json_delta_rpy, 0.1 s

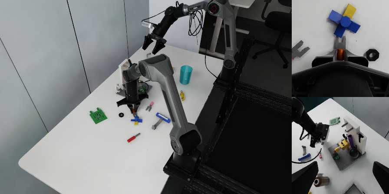R 416 -161 215, 20 71 -67, 85 -47 -24, 100. L 350 115 15, -4 3 -100, 60 80 0, 14. Camera -106 758 851, 37 -63 -69, -86 -51 0

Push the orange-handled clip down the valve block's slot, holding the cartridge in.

{"left": {"position": {"x": 2.0, "y": -2.4, "z": 5.3}, "rotation": {"roll": 0.0, "pitch": 0.1, "yaw": -0.1}, "grip": 0.00}}
